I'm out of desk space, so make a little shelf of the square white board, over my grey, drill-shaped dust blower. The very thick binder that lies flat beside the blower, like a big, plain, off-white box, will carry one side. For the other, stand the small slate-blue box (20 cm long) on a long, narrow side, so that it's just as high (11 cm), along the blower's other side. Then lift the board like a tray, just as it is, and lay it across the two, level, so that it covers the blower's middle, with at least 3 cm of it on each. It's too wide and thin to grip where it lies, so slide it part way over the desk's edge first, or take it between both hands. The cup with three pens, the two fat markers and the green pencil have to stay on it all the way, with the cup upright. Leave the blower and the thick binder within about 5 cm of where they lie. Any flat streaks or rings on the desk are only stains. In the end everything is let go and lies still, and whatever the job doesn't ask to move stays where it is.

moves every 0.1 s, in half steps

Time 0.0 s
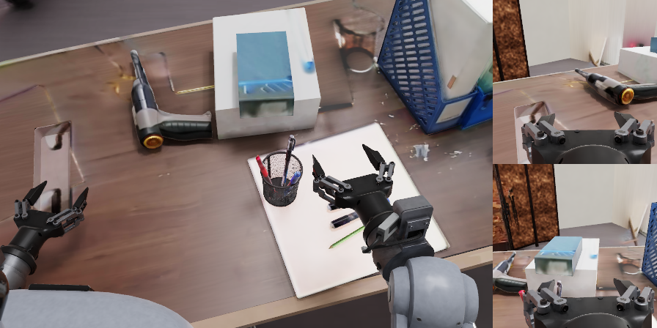C559 R535664356480529593598503520090e541668201 L405696359515528595599499484090e374671199

L517496502500502492500
L532492507502504483500
L565482516501506467500e487516525
L589478521500510455500e486526538
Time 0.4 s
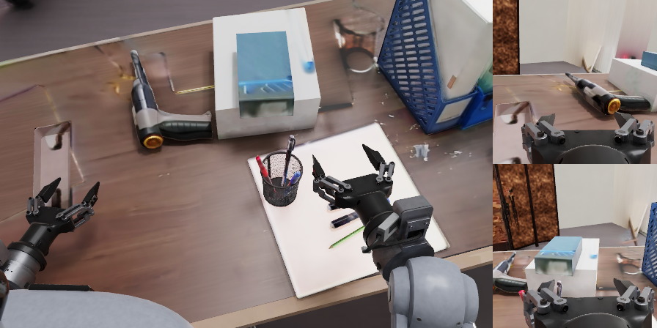C559 R535664356480529593598503520090e541668201 L415693361523524594596481481090e375674202

L602476524499514449500
L600480527494512446500
L597480530490512447500e507538558
L597480532488514447500e492536565
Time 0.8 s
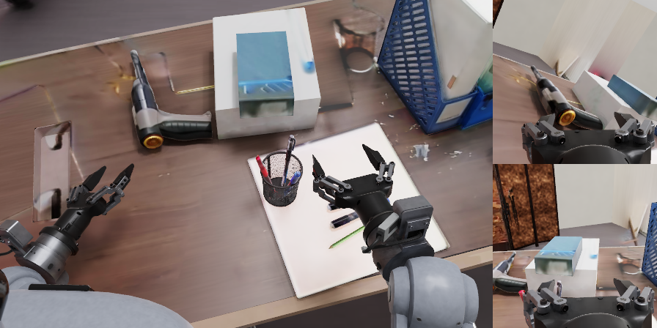C559 R535664356480529593598503520090e541668201 L436688366540516590579443475090e378681211

L597484532485516452500
L597486532483516451500
L594484534481516451500e524534570
L594488536477516452500e513532579
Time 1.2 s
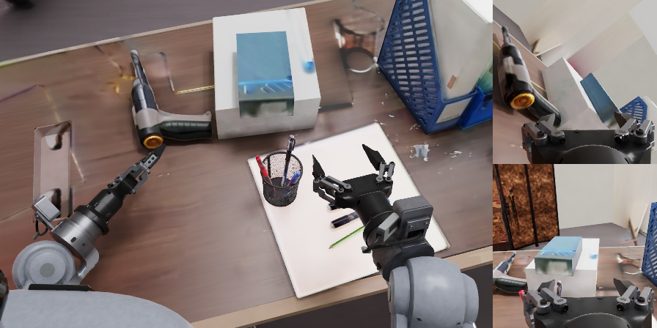C559 R535664356480529593598503520090e541668201 L455683372555510583549416478090e384688225

L600488537475518454500
L605488538475520454500
L608490546474520457500e543522591
L610494551471518461500e535518601
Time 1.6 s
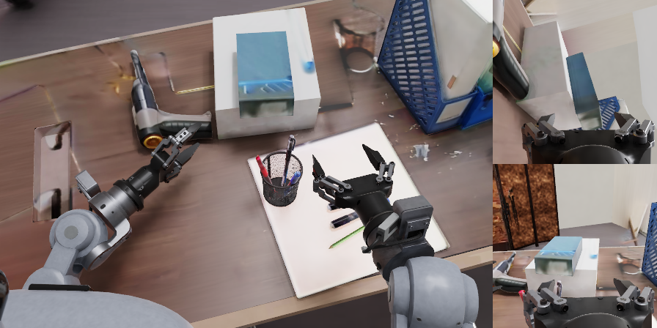C559 R535664356480529593598503520090e541668201 L476680380568505573516402492090e393693241

L601494549477516472500
L594494543483514479500
L562500531489508488500e504500565
L539502520495504495500e479500552
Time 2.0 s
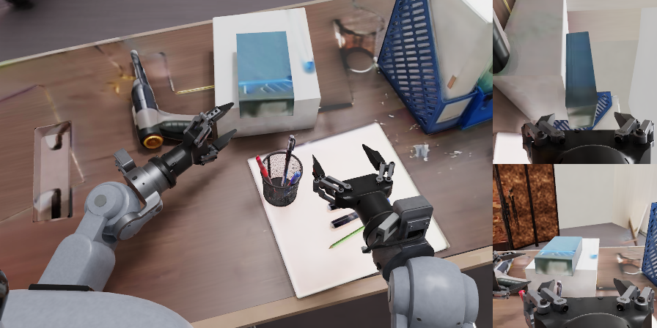C559 R535664356480529593598503520090e541668201 L492678387574503567501400502090e398695255

L516508509
L509504502
hold
hold
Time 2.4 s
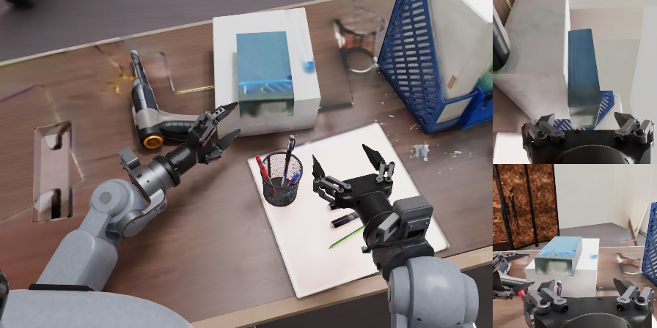C559 R535664356480529593598503520090e541668201 L493679388575503566502400503090e397695259

hold
L508500508
L516500517
L530498526500502500494e485494553
L538498534500502500494e480492566
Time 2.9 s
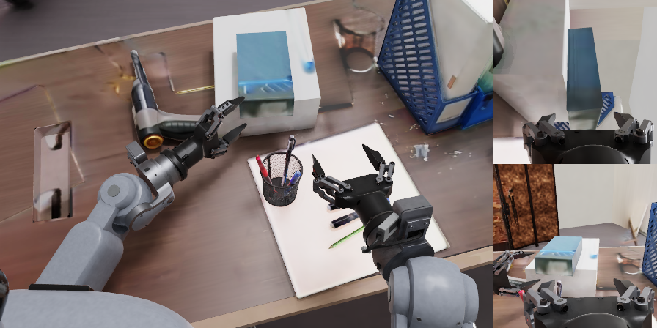C559 R535664356480529593598503520090e541668201 L497679392575503566501400503087e396694264

L540500534501502504492
L542502532500500502495
L530500524500500500495e490490549
L520502516e470488548
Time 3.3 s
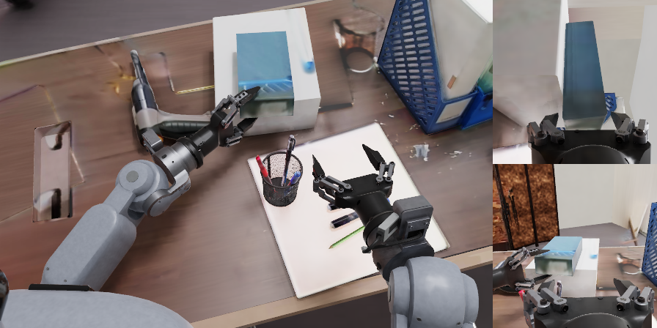C559 R535664356480529593598503520090e541668201 L504678398575503566501400503080e396692274

L508504508500502502460
L506502499500502502460
L502502500500500500460
L500500500500500500460
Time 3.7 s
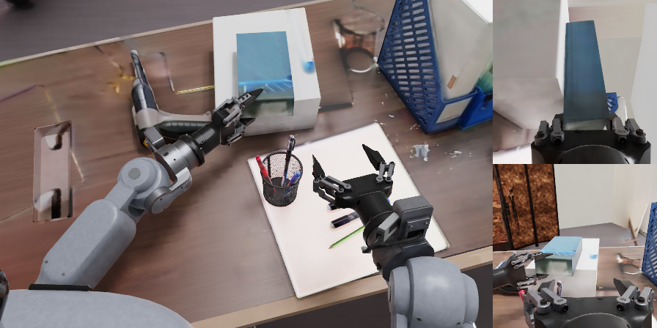C559 R535664356480529593598503520090e541668201 L505679399575503566502400503055e394691277

L500500500500500500460
L500500498500500500460
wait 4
L502490498
L502480498498500502490
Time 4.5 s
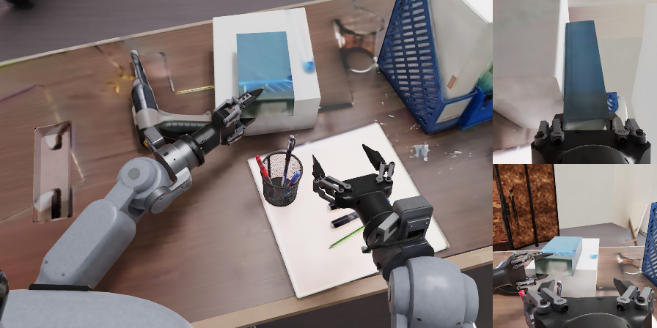C559 R535664356480529593598503520090e541668201 L505678398575505566503400503055e393691278

L493454495500500510490e462488533
L483430496502500516490e445480549
L439434503503502534490
L404450509502502547490
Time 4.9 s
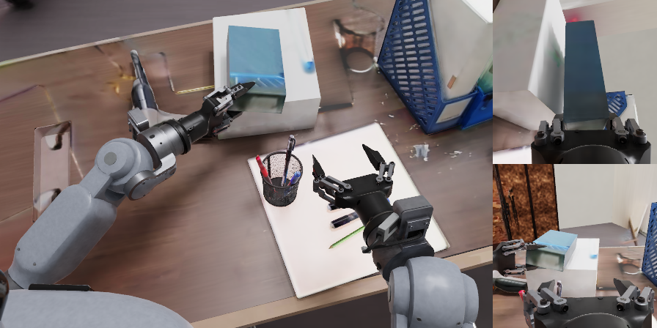C559 R535664356480529593598503520090e541668201 L496672398573522565523403506055e382687286

L376458522503498552490
L377458519503500552490e417444561
L379464517503502552490e425440560
L376470522503500552490
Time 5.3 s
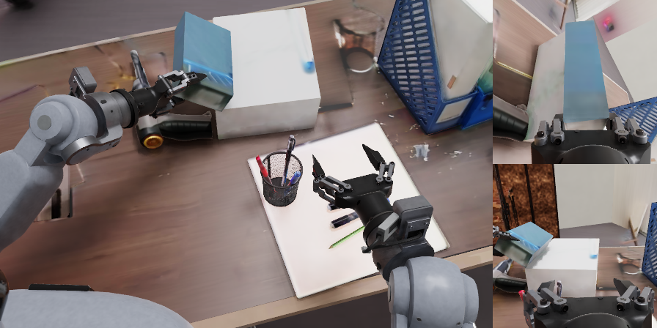C559 R535664356480529593598503520090e541668201 L470670401558549565560420507055e366676297

L379480519502500553490
L377486519502500553490
L377494517502500553490
L378504515502500555490
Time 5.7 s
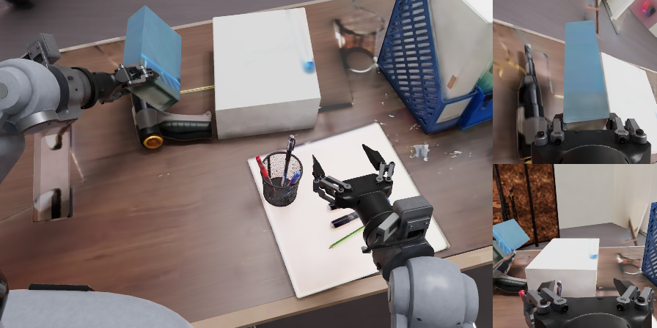C559 R535664356480529593598503520090e541668201 L444671404534569564586450508055e355664305

L380508514500500555490e435418529
L378512513498500554490e434412525
L379520517500500553490
L392532514499500549490
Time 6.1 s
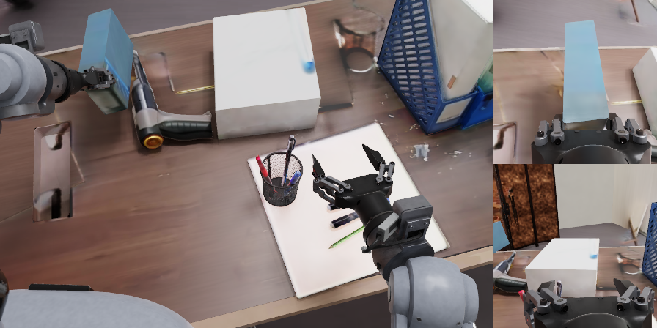C559 R535664356480529593598503520090e541668201 L419676406505577563599487508055e345651308

L438554508500500535490
L473568506500500520490e484478502
L502574498496502509490e487476505
L498558502498500509490
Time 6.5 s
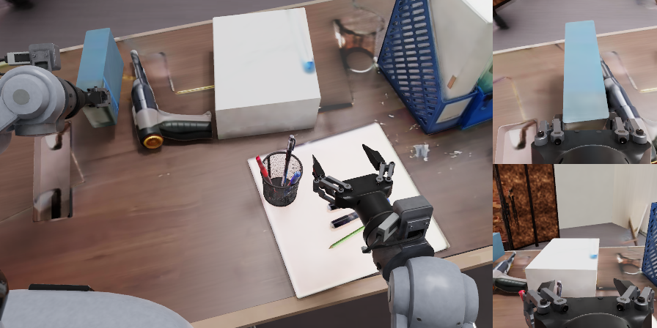C559 R535664356480529593598503520090e541668201 L413690407494578563600501508055e342647308

L503534505
L504526501e494478510
L500512502e490474508
L495498505
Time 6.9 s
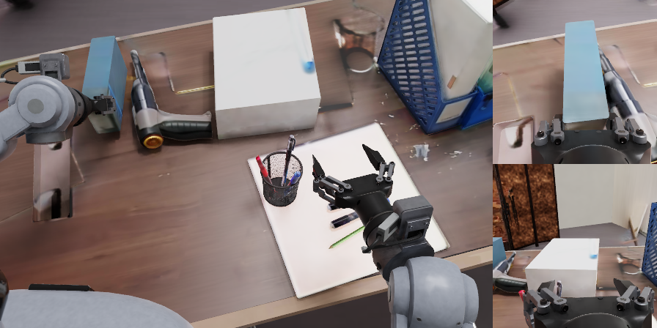C559 R535664356480529593598503520090e541668201 L414694407494578563600502507055e342646309

L499494504
L498496502
L498496502
L499496504
L499496504
L498496502
L498494502
L499496504
L499494504
L499494504
L499494504
L498496502
L498496502
L498496502
L498496502
L500496502
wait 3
L503508503
L505520505502498502490
L507532503
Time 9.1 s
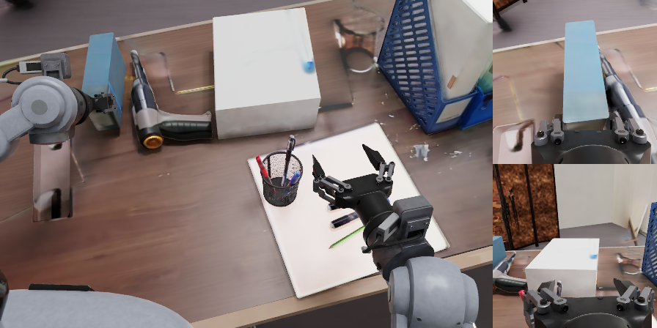C559 R535664356480529593598503520090e541668201 L414695408493576564600502509055e342645310

L510542498e498482511
L506532499e494474511
L498520500
L498512500
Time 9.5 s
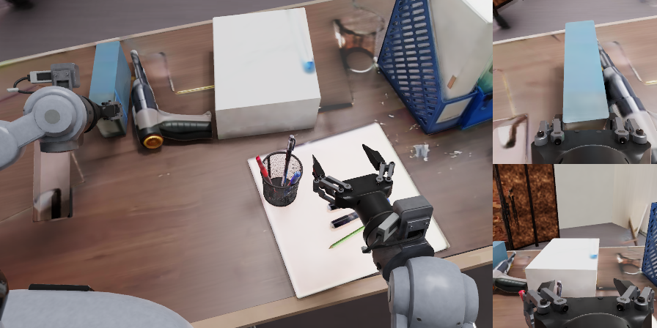C559 R535664356480529593598503520090e541668201 L416700408493577564600503508055e342643311

L498512500
L500508500e497486505
L500508498e497486505
hold
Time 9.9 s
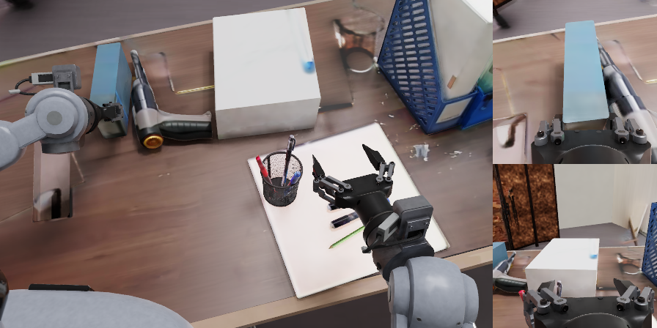C559 R535664356480529593598503520090e541668201 L416702408493577564600503508055e342642312

hold
L498502500500500500521
L498500500500500500521
L500498498500500500518
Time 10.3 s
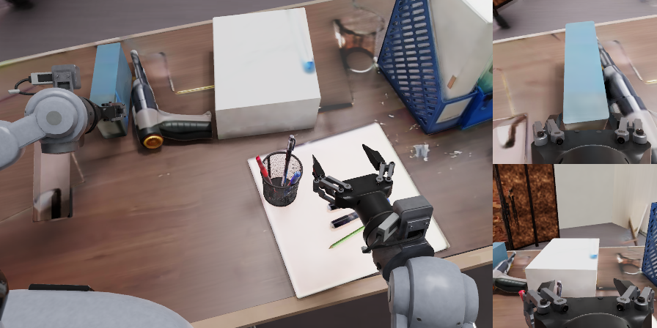C559 R535664356480529593598503520090e541668201 L416701408493577564600503508072e342641312

L499498496500500500505
L500490482e488480501
L504484470502500500500e483478498
L506464443506502501500
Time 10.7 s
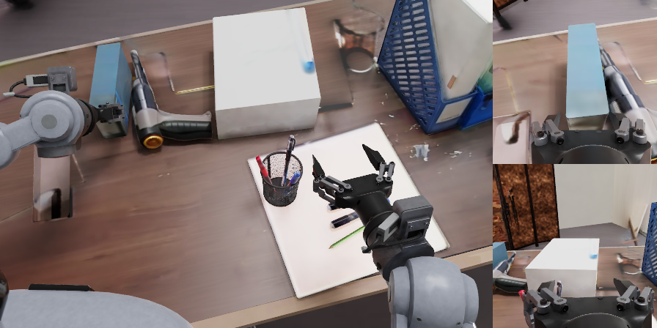C559 R535664356480529593598503520090e541668201 L415698404492576565600502510074e339638310

L508454416508502500500
L474460420516504500500
L438472432523506501500
L407490441523506501500
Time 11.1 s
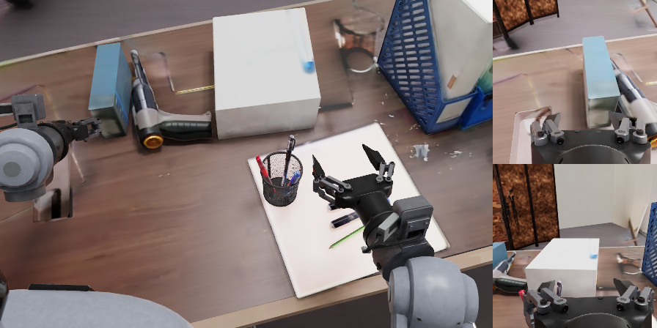C559 R535664356480529593598503520090e541668201 L406689392493565576600501508074e327633297

L404496448523506501500
L399502451523504503500
L406502453523506501500
L430508460513504501500
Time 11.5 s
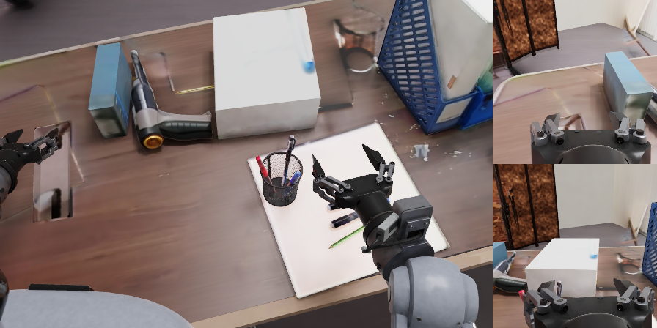C559 R535664356480529593598503520090e541668201 L386687385496549587600501505074e314622274

L453510472507500503500
L484506485
L496510491
L503506495
